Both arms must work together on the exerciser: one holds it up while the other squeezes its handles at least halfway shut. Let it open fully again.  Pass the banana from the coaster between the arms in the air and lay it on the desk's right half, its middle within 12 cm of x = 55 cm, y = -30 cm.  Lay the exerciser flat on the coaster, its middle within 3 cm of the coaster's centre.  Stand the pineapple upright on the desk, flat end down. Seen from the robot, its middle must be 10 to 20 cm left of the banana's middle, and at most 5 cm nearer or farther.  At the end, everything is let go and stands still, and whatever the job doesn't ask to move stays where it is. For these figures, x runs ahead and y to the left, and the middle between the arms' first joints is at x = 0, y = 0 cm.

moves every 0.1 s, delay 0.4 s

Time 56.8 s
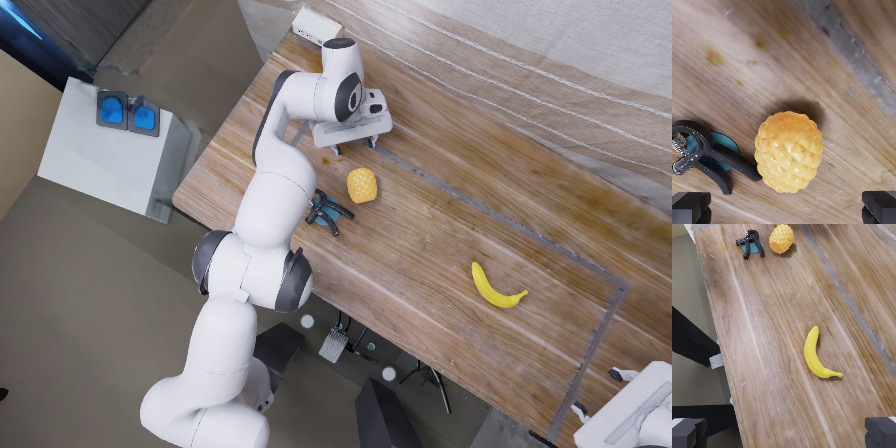C581 R611691207476593528578501562078e543632104 L510757342514586451598497522074e460685260

L503512505501503503500
L502510504501503503500
L501508504501503503500
L501506503501503504500
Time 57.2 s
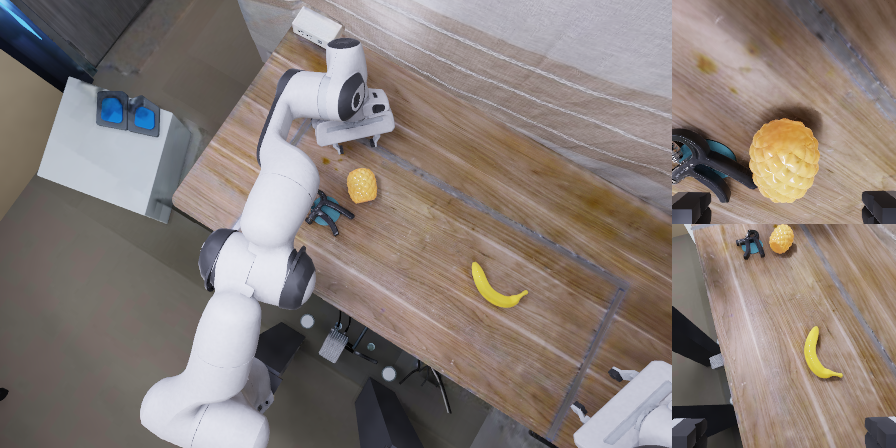C581 R611691208476593528578501562078e543632104 L511760343513586451598497520074e461690261

L501506503501502504500
L501506502501502503500
L502505503501502502500
L502501504
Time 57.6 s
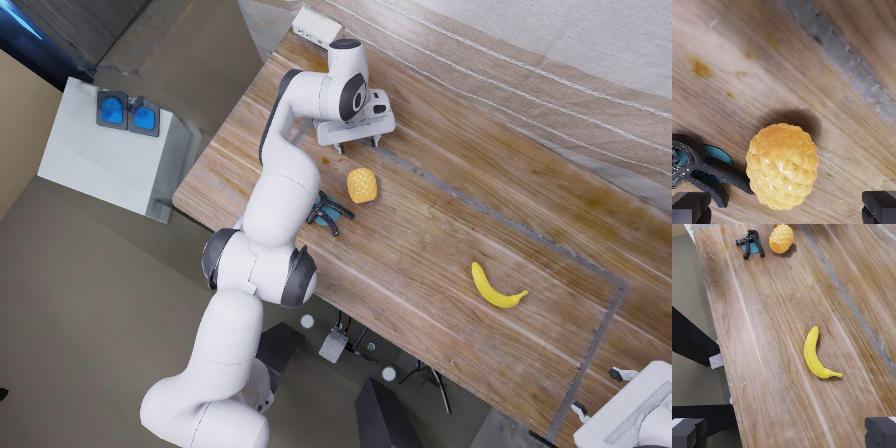C581 R611691208476593528578501562078e543632104 L512761344512586451598497520074e461693262

L501496505
L501494504
L500494503
L500496501
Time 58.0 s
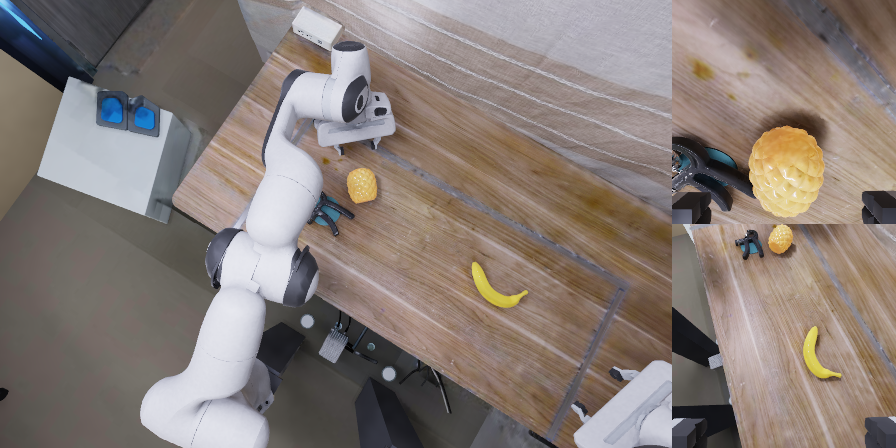C581 R611691208476593528578501562078e543632104 L512764343509586450598500517074e462696262

hold
hold
L499501499
L499501499
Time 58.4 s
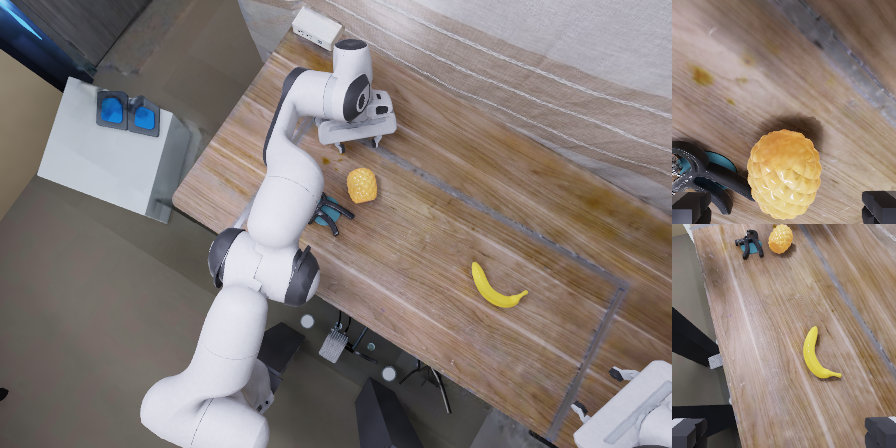C581 R611691208476593528578501562078e543632104 L512762345509587451599499517074e462698262

L499501499
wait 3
L499515496
L500530494500499500500
L500539493
L502544491
L503542490
L504537490
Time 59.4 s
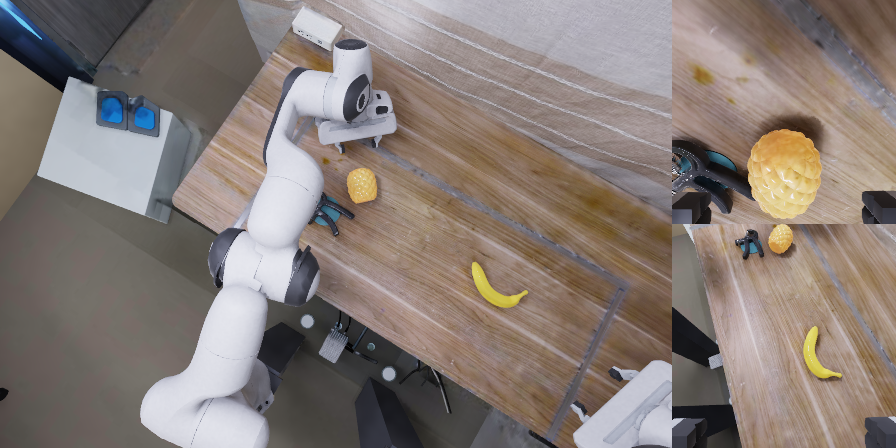C581 R611691208476593528578501562078e543632104 L512764344509587451599500517074e463698262

L504527492
L504520491
L504514491502501498500
L504511490502501498500
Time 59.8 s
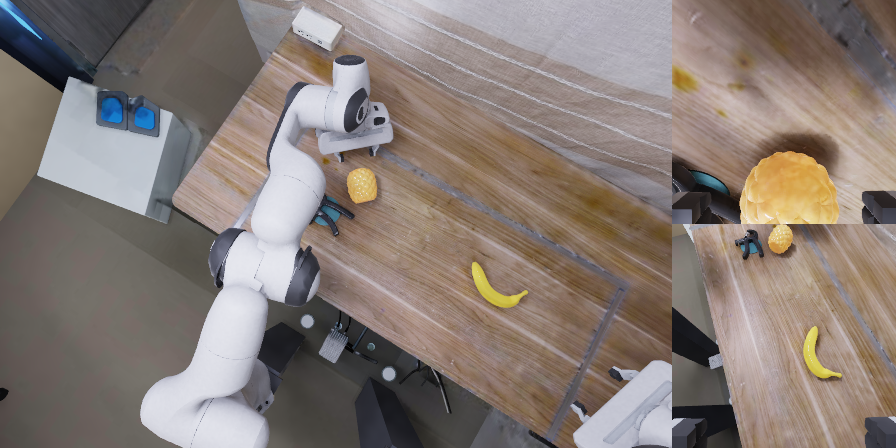C581 R611691208476593528578501562078e543632104 L511776342508586450598502519074e463698262

L504507489502501498500
L504504490502501497500
L504500489502501497500
L504498489502501497500
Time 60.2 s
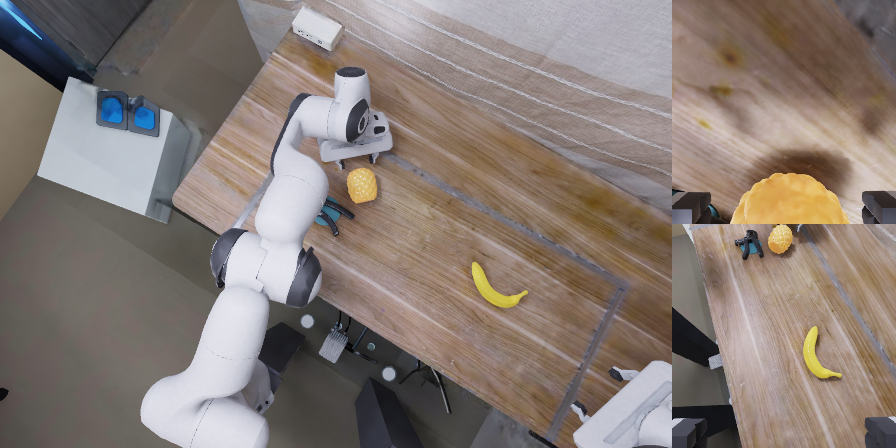C581 R611691208476593528578501562078e543632104 L512784339508586450598503520074e464698262

L504497488502501497500
L504497489502501497500
L503496491502501496500
L503496493502501496500
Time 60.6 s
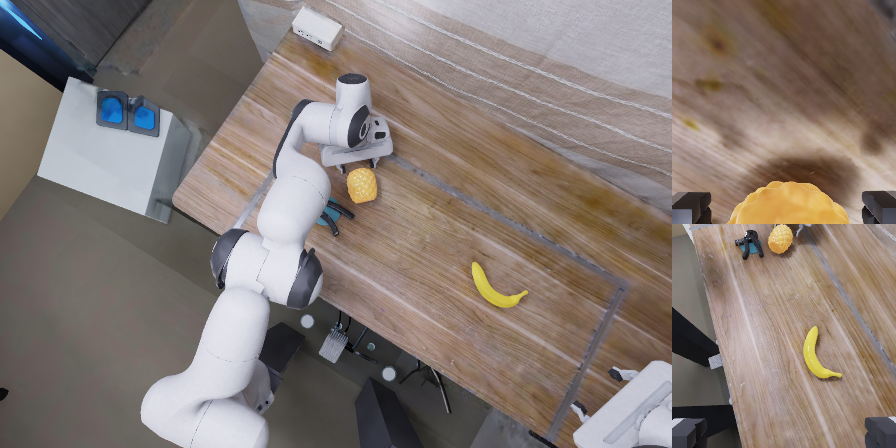C581 R611691208476593528578501562078e543632104 L512786337507586450598503520074e464696261

L502496495502501496500
L503496496501501496500
L503496497501501496500
L503496497501501496500
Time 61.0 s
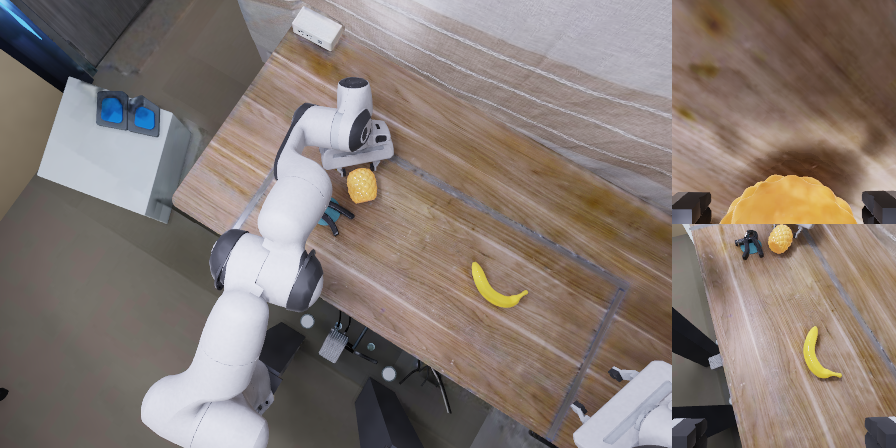C581 R611691208476593528578501562078e543632104 L513787335507587451598503520074e464693261

L503497497501501497500
L502498496
L501500497
L500501498
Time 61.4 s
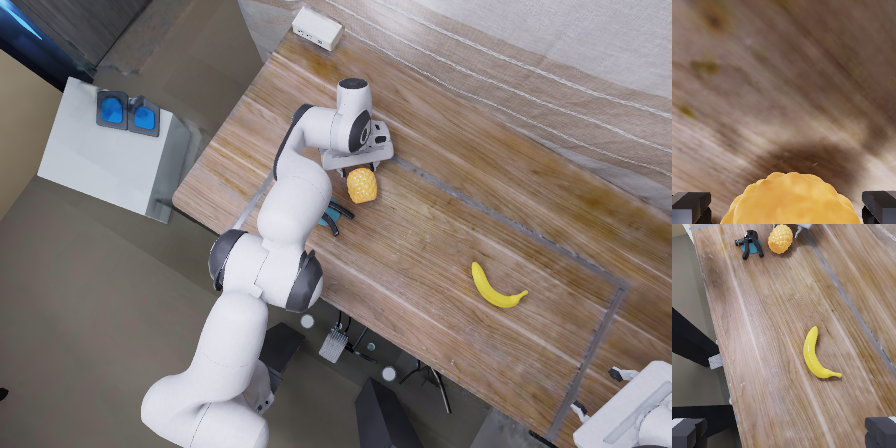C581 R611691208476593528578501562078e543632104 L513786335507587451598502519074e464692260

hold
hold
hold
hold
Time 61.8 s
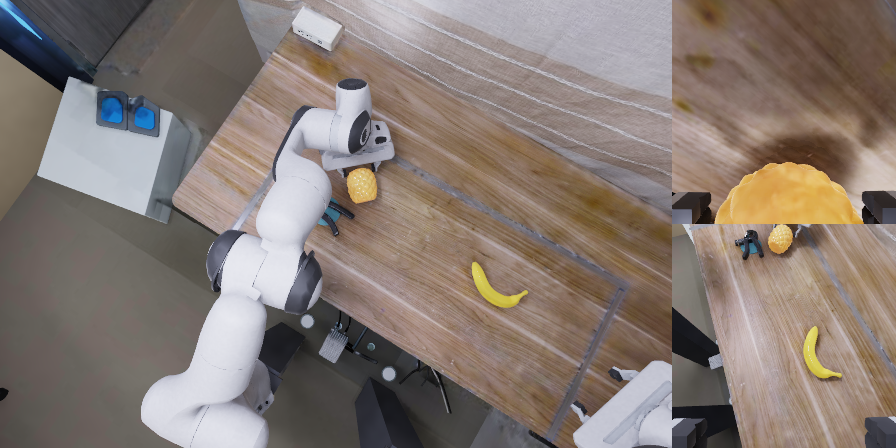C581 R611691208476593528578501562078e543632104 L513785334509587452598500518074e464690260

hold
L501500499
L502500497
L502500495
L502500493
L501500494
L500499495
L500499497
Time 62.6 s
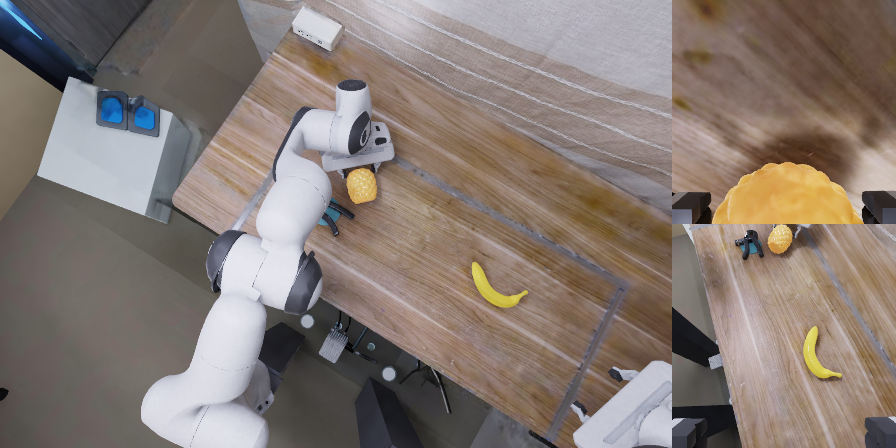C581 R611691208476593528578501562078e543632104 L513786334509587451598500518074e464689260

L500499498
L500499498
L500499498
hold
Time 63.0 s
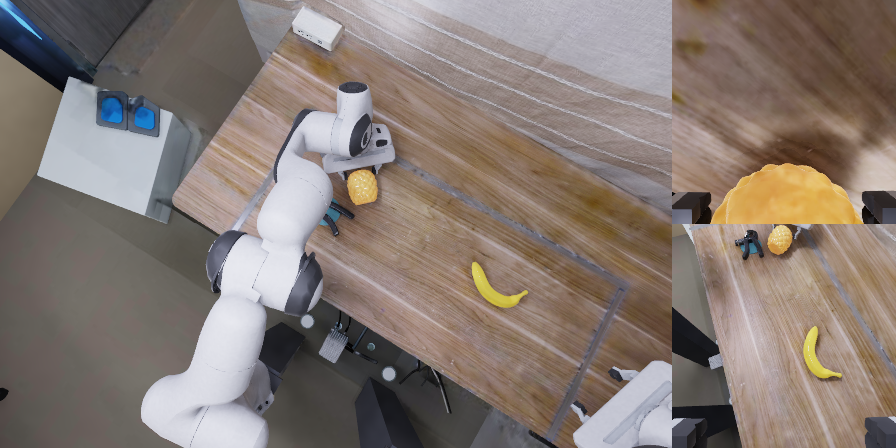C581 R611691208476593528578501562078e543632104 L514786333509587451598500518074e465688259

hold
hold
hold
L500500500500500500480
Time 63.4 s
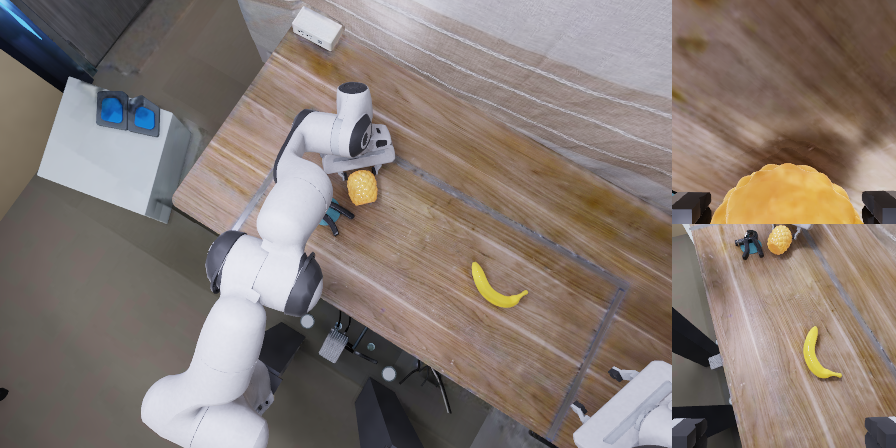C581 R611691208476593528578501562078e543632104 L514786332509587451598500518074e465688259

L500500500500500500480
L500500501500500500484
L500500501500500500485
L500500501500500500485
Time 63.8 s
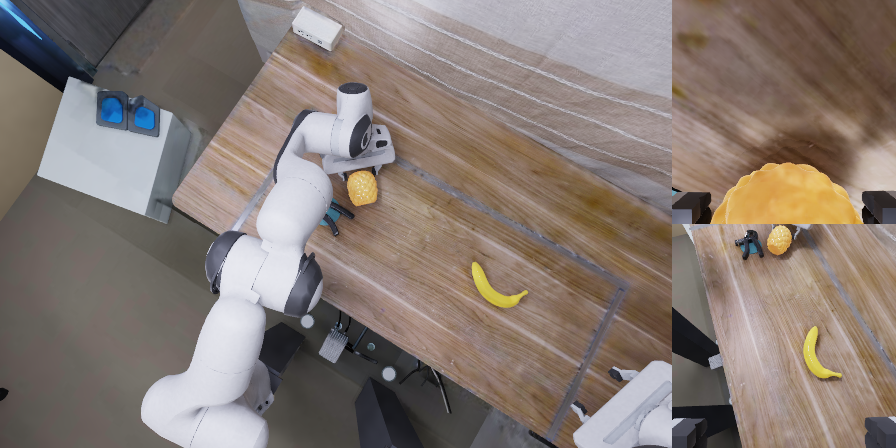C581 R611691208476593528578501562078e543632104 L514786332509587451598500518072e465687259

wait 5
L502486498501499500490
L505471496502499501490
L514469486508499503490
L523472475514498506490
L523481470515498507490
L523487462517498510490
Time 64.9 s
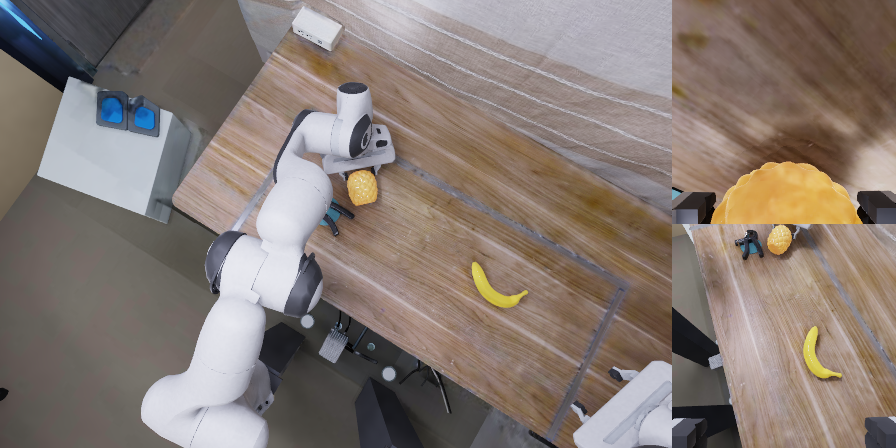C581 R611691208476593528578501562078e543632104 L514785332509587452598500518070e465686258

L521491460518497511490
L515492464517497511490
L516491464518497511490
L517490464520497511490
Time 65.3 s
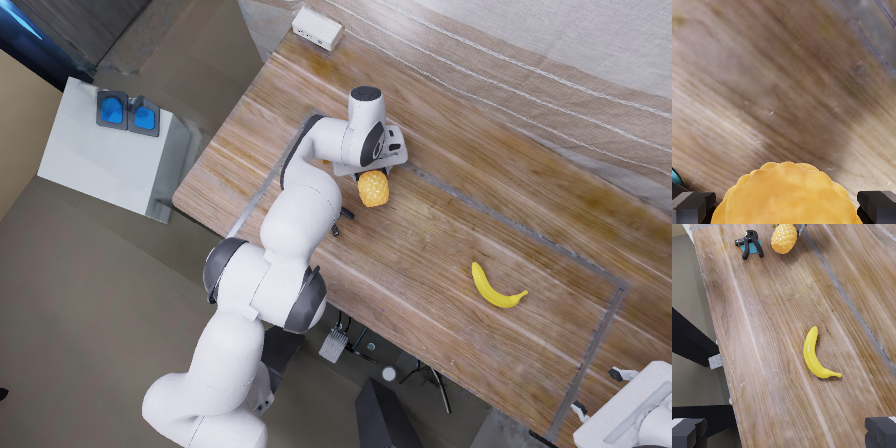C581 R611691208476593528578501562078e543632104 L522777329509592463598498520070e468676252

L515491468519498510490
L518490466519498510490
L520490466520497510490
L517491470518497509490
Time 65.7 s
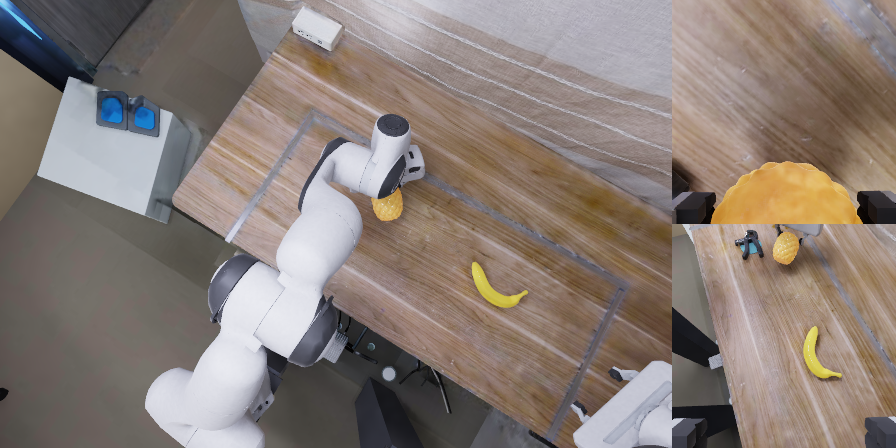C581 R611691208476593528578501562078e543632104 L531776319503598479598502522070e473666242

L520490469519497509490
L522490469520497509490
L520491473519498508490
L523491471520498508490
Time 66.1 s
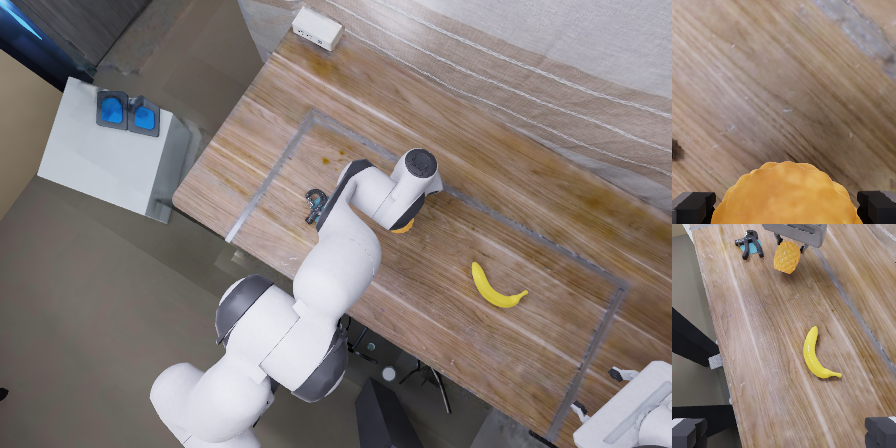C581 R611691208476593528578501562078e543632104 L539773310495600497597506525070e478660232

L524491470521497508490
L521492474520497507490
L524492473520498507490
L525491473521498508490
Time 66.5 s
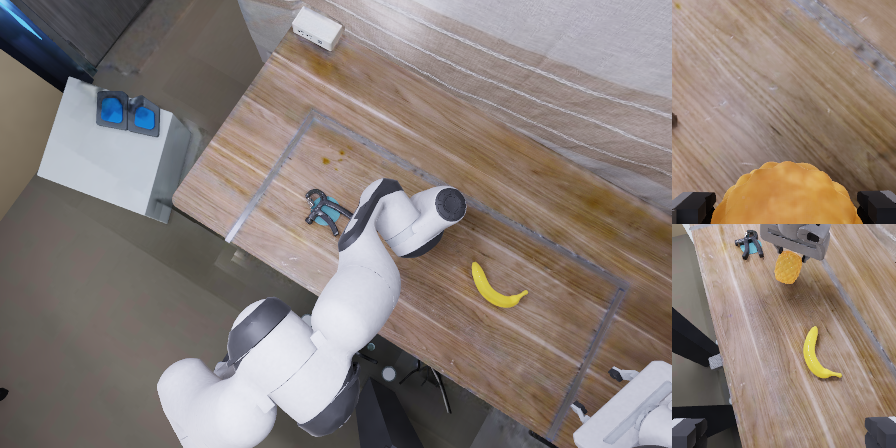C581 R611691208476593528578501562078e543632104 L547771301487598514596508528070e483657223

L522492477520497507490
L524493476521497509490
L526494476522496510490
L525495481521497509490
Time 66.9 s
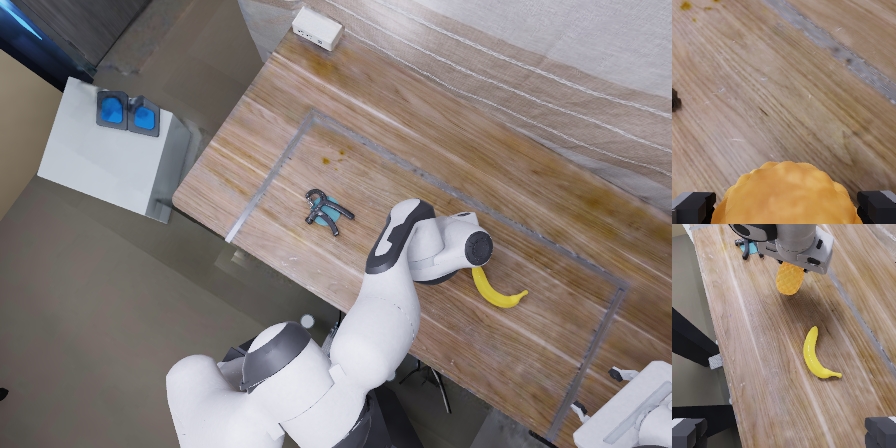C581 R611691208476593528578501562078e543632104 L555768291481593532595509531070e487656213

L530494481523497510490
L532494482523497510490
L531494485523497509490
L526505492519497507490
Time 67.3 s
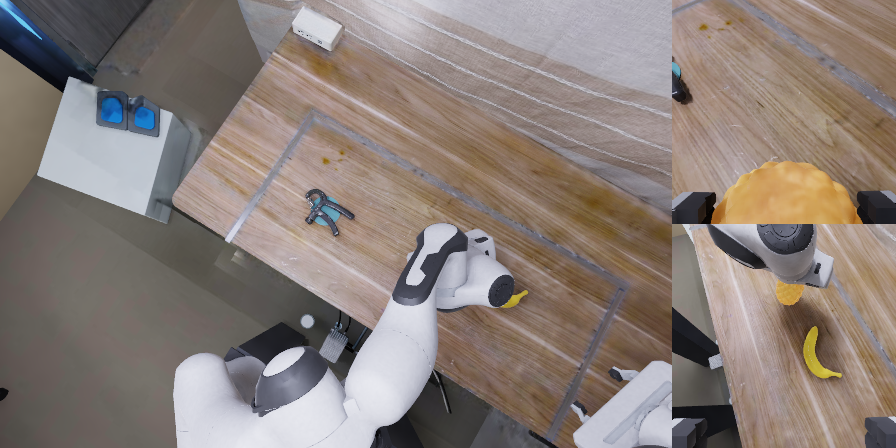C581 R611691208476593528578501562078e543632104 L562766281475585546594509534070e491657204

L519513499515498505490
L512519506511498504490
L508518510510498504490
L508515510509498503490
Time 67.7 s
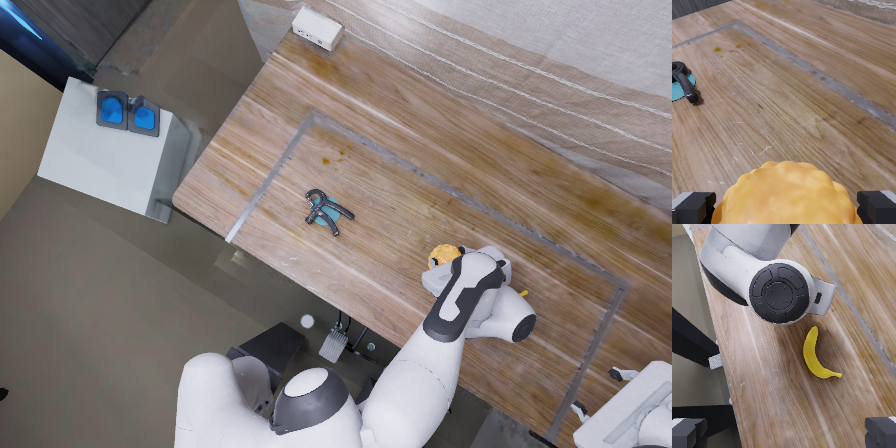C581 R611691208476593528578501562078e543632104 L569764273469575558592509537070e496661196

L508509508508499503490
L508507507507499502490
L507506507507500502490
L506507506506500502490
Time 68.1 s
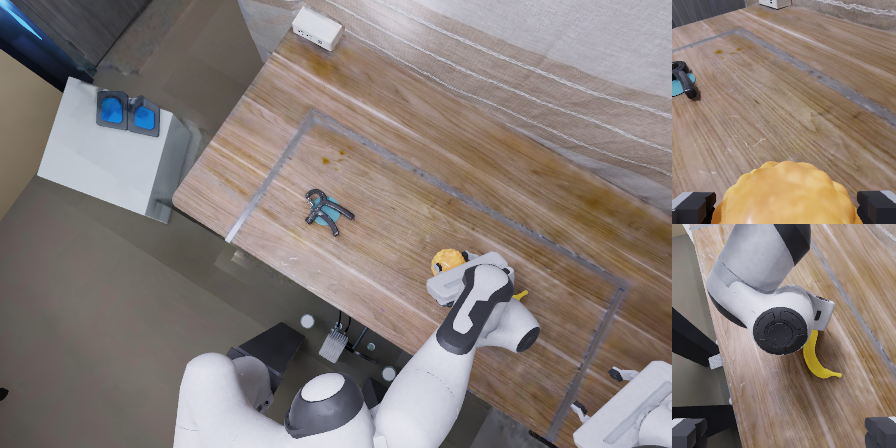C581 R611691208476593528578501562078e543632104 L571769271467571562592509539070e500666193

L506509506506500502490
L506509506506500502490
L507507506506500501490
L507505506506500501490
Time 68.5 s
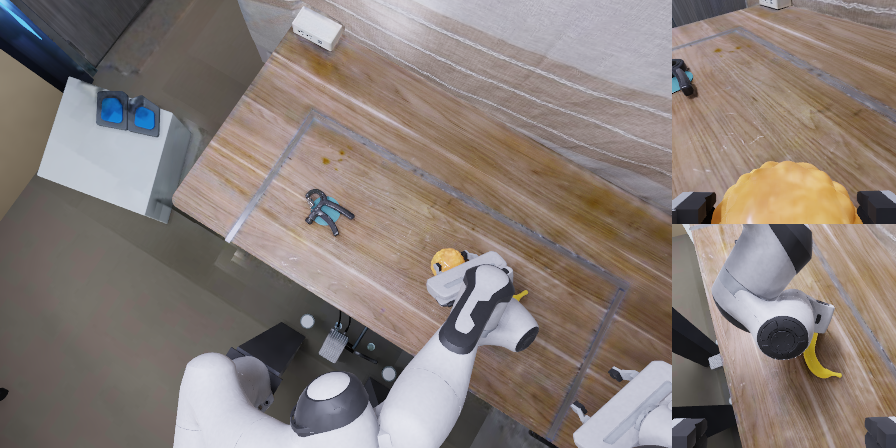C581 R611691208476593528578501562078e543632104 L572772271466570563592509539070e502668193

L508503506506500501490
L508502506505500501490
L508502506505500501490
L507502506505500501490
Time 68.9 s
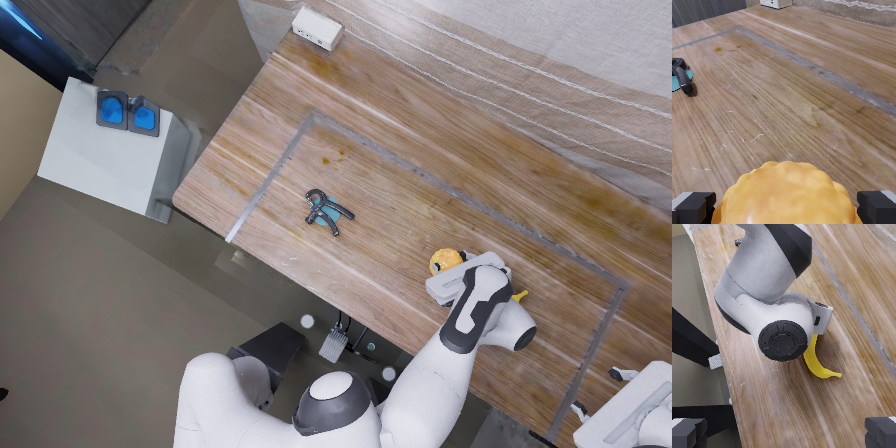C581 R611691208476593528578501562078e543632104 L571773271465569563591510539069e502669193

L505502505505500501490
L503501504504499501490
L501500503
hold
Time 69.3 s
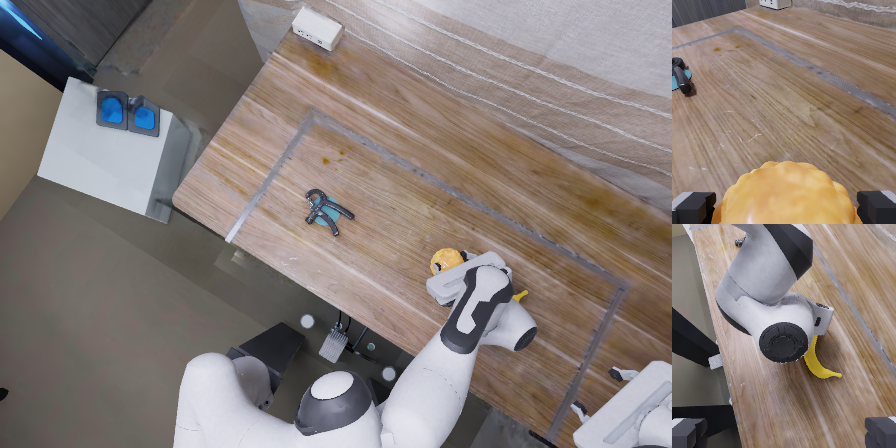C581 R611691208476593528579501562078e543632104 L572774272466569564592509539069e503670193

hold
L499498500
hold
hold
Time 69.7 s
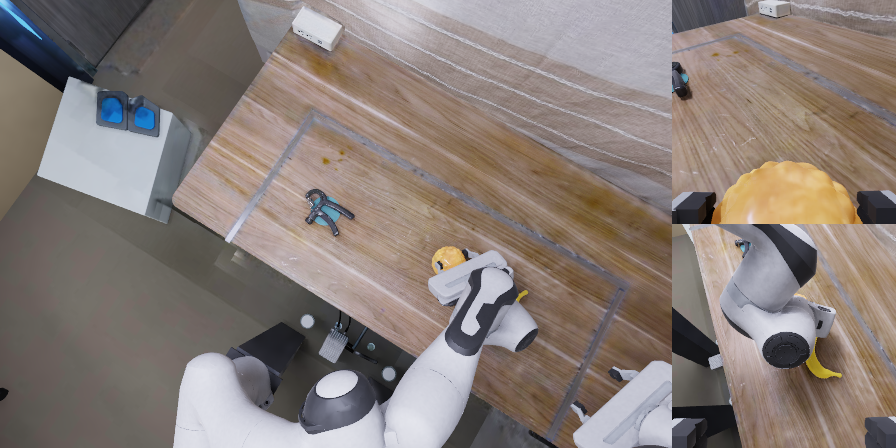C581 R611691208476593528579501562078e543632104 L574774273465566567591508540069e504672193

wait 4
L499499499499500500514
L499499499499501500509
L499499499499500500508
L499499499499501500505
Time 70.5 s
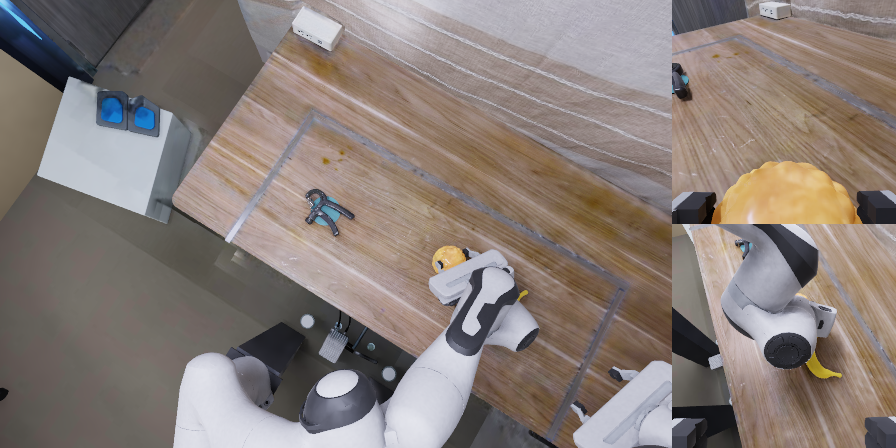C581 R611691208476593528579501562078e543632104 L574774273465566567591508540069e504673193

L499499499499500500505
L499499499499500500505
L502482492499500500505
L506466485499501500505
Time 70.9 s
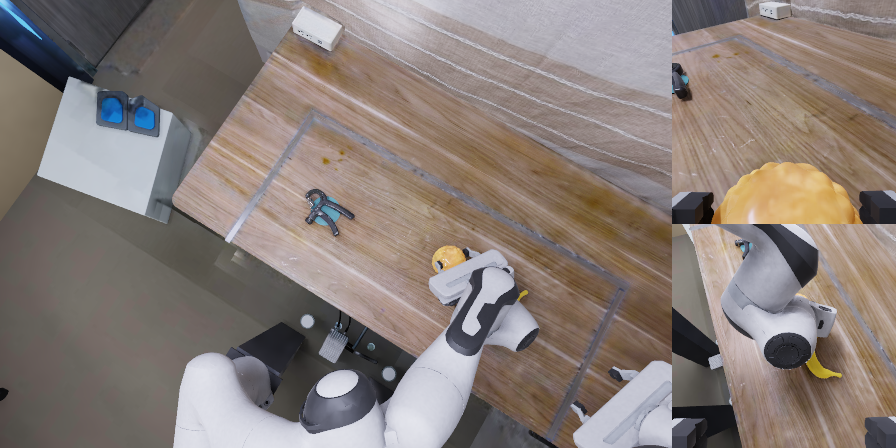C581 R611691208476593528579501562078e543632104 L574774273465566567591508540072e504672193

L509447477499501501505
L512434470499501501505
L513428467499501501505
L513427467499501501505
L509450476499501502505
L505473486499500502505
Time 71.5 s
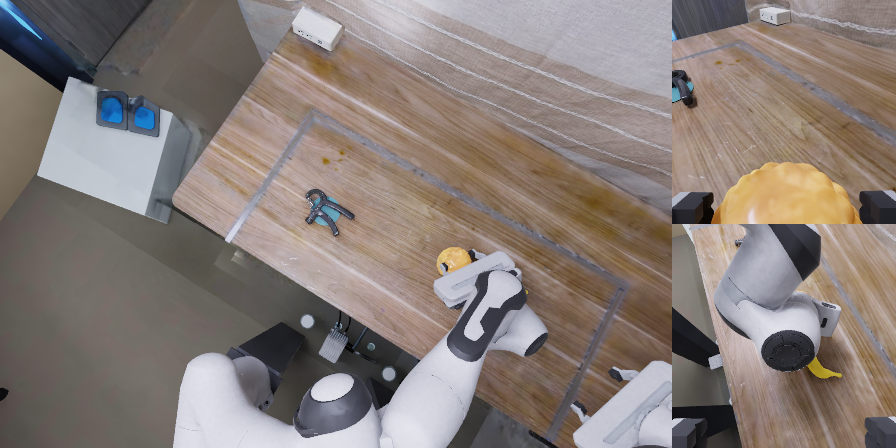C581 R611691208476593528579501562078e543632104 L576765270465566567591507540072e502668192

L502493494499500502505
L501504499500500502505
L501506500500500502505
L502506499500500502505
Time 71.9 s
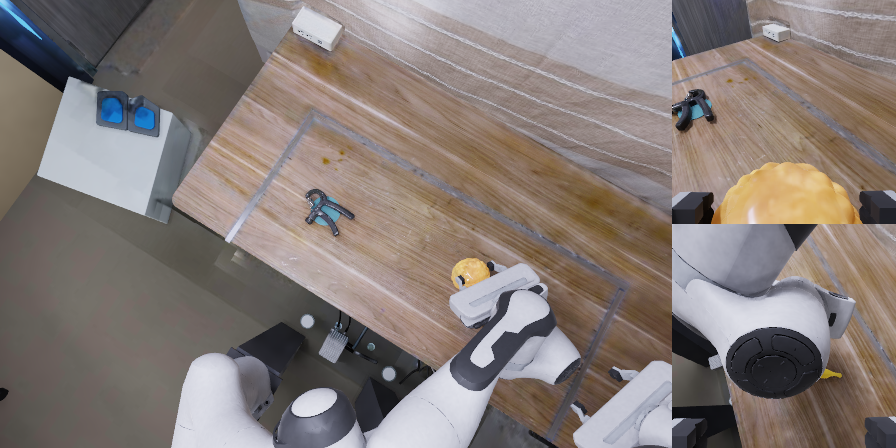C581 R611691208476593528579501562078e543632104 L579745262466566567591507540072e496660188

L502505499500501502505
L503504499500501501505
L503501500500500501505
L503499501500500500505
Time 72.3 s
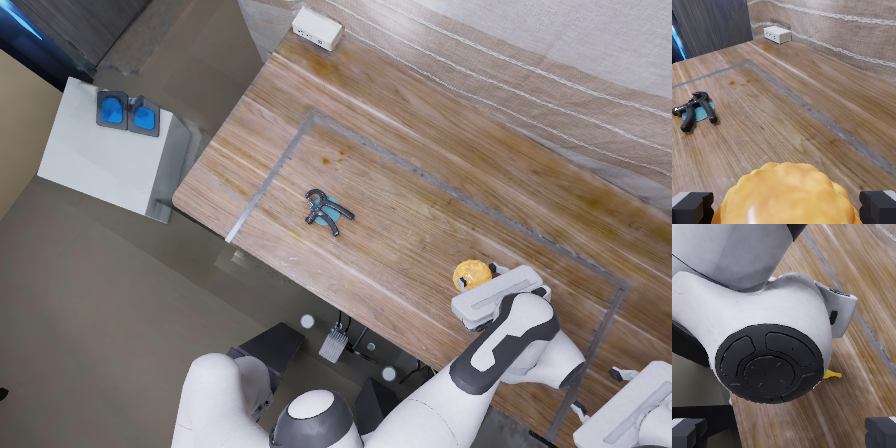C581 R611691208476593528579501562078e543632104 L579743261465566567591507540072e495659188

L503498501500500500505
L503498501500500499505
L501499501500500500505
L500500501500499500505
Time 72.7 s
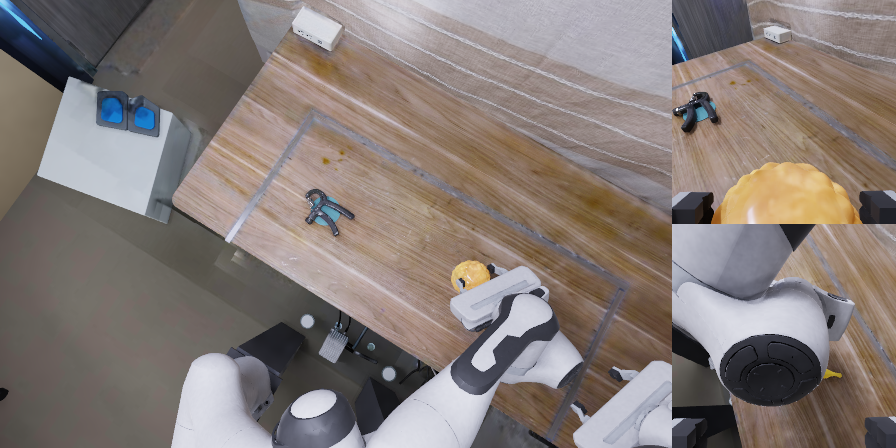C581 R611691208476593528579501562078e543632104 L579745261465566567591509540072e496659188

L500501501499499500505
L500501501499500500505
L500501500499500500505
L500501499499500499505
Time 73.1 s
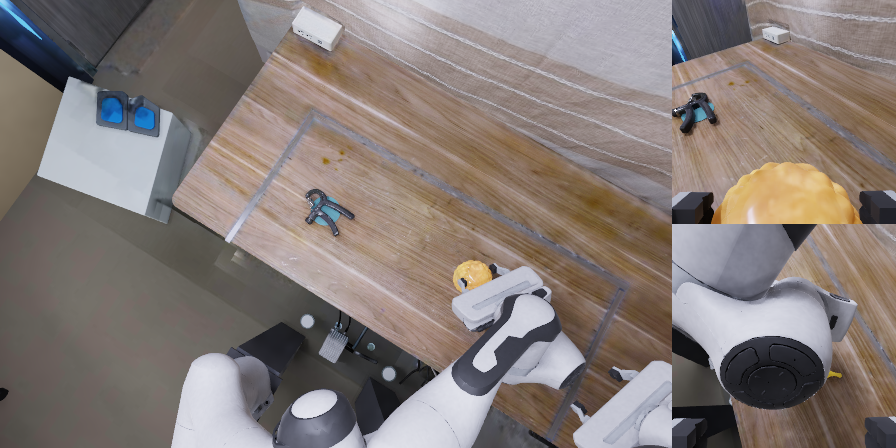C581 R611691208476593528579501562078e543632104 L580744261465566567591508539072e496660188

L500501499499500499505
L500501499499500499505
L500500499500500499505
L500500499500500500505
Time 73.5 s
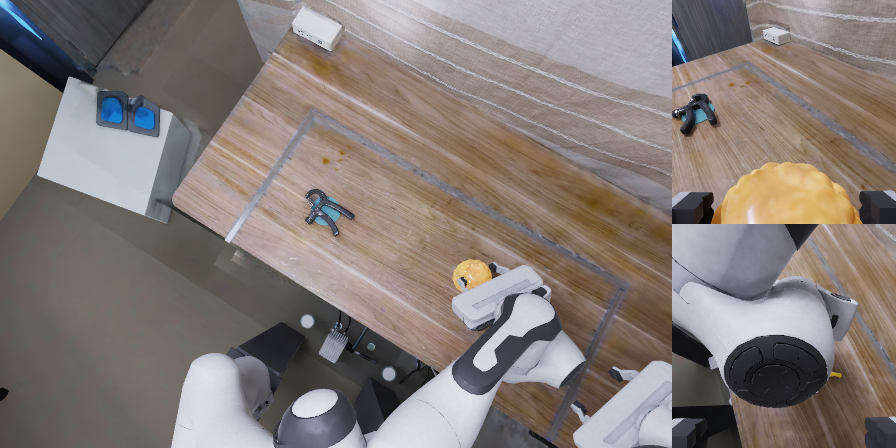C581 R611691208476593528579501562078e543632104 L580744261465565567591509540072e496660188

L496512507500500500505
L491524516500500500505
L491524516500500499505
L489532521500501499505
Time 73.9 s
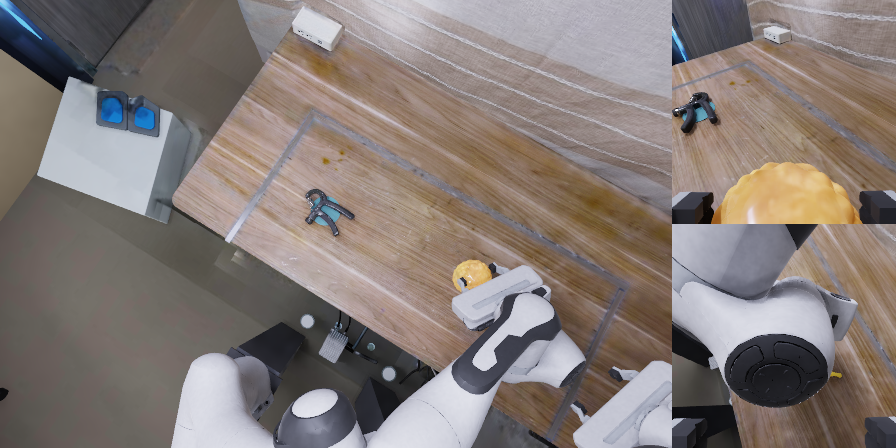C581 R611691208476593528579501562078e543632104 L580744261464566566591509540072e496660188

L487536522500501499505
L488529517500501499505
L488532516501501498505
L489532514501501498505
L491527511502501498505
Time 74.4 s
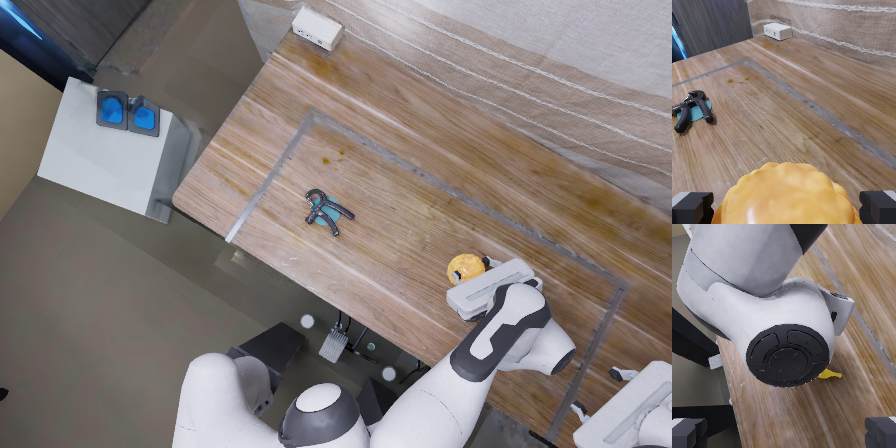C581 R611691208476593528579501562078e543632104 L578751266464566566591510540072e498662190

L493527507502500498505
L496525504502500498505
L498523501502500498505
L499519500502501497505
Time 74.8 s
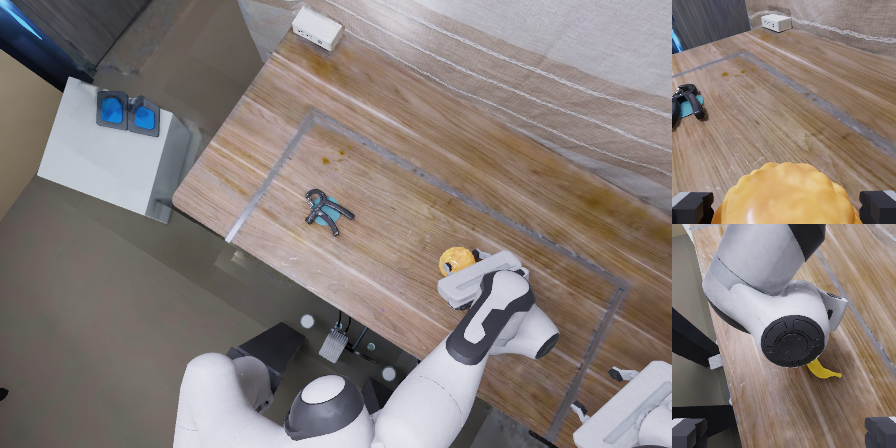C581 R611691208476593528579501562078e543632104 L575760271463566565591511540072e500666192

L500517500502501497505
L500514500502500497505
L500513500502500497505
L500511500501500497505
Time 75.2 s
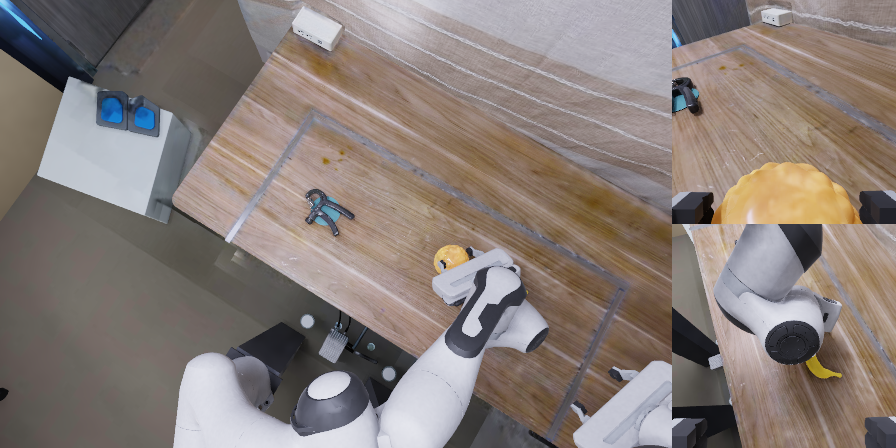C581 R611691208476593528579501562078e543632104 L573767273463566565591512540072e502669193

L501511500501500497505
L501511501501500497505
L501512501501500497505
L501510501502500497482
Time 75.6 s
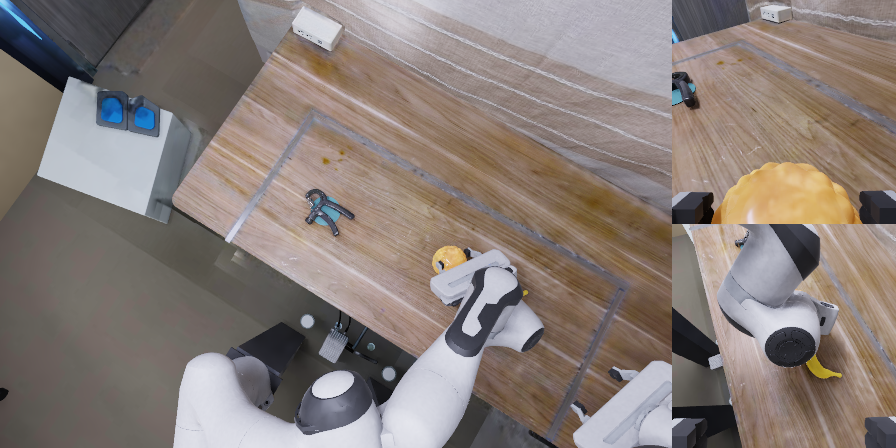C581 R611691208476593528579501562078e543632104 L573770273463566566591511540072e503670193

L501507500502500498482
L502505500502500498485
L503503500502500497486
L503502500502500497486
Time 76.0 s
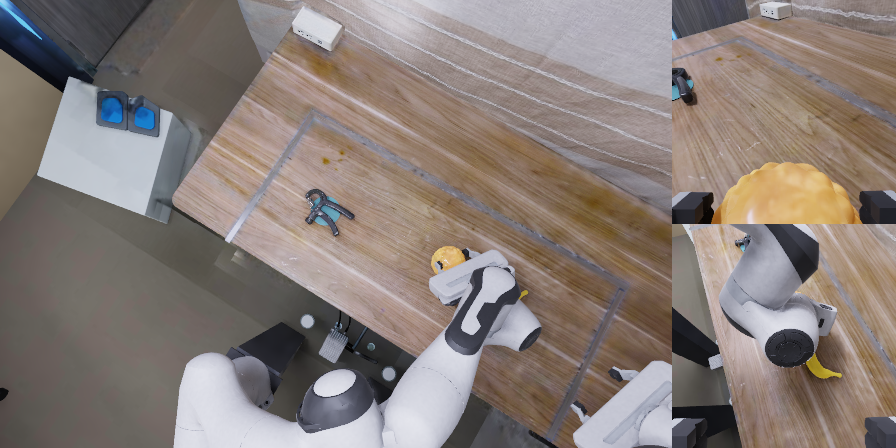C581 R611691208476593528579501562078e543632104 L573773273463566565591511540071e504671193

L503502500502500497486
L502502501501501498514
L501501501501501499510
L500500501501501500509
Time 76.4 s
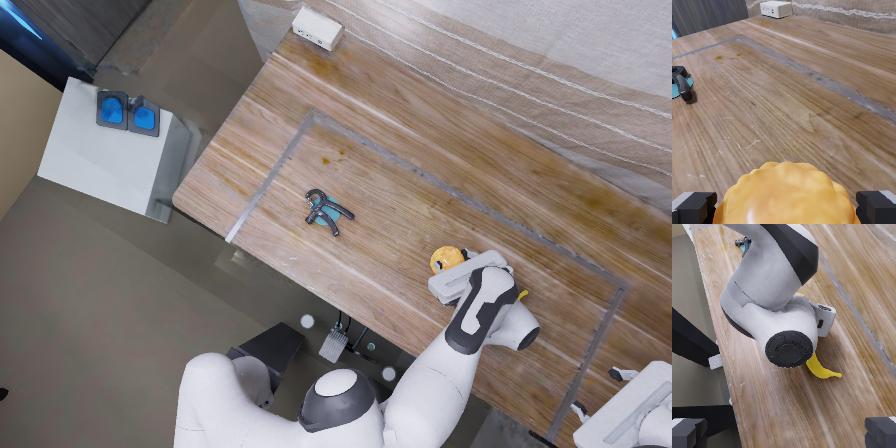C581 R611691208476593528579501562078e543632104 L573774273463566565591511540069e504672194

L499500501501501500505
L499500501501501500505
L499500500500500500505
L498501500500500500505
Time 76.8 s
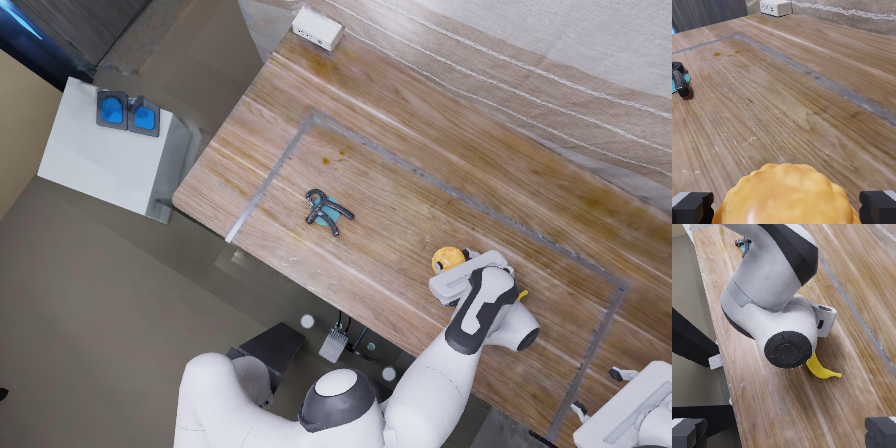C581 R611691208476593528579501562078e543632104 L574774273464566566591509540072e504672194

L498501500500500500505
L498500500500500500505
L498500499499500500505
L499500499499500500505
